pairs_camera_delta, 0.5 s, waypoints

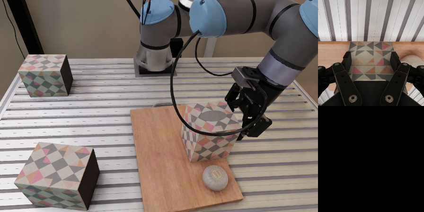R 194 57 573, -31 71 63, 20 69 -69, 71. Camera 512, 6 -71 -70

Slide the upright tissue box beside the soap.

position x=-23 y=-1 z=+1 grip=-1
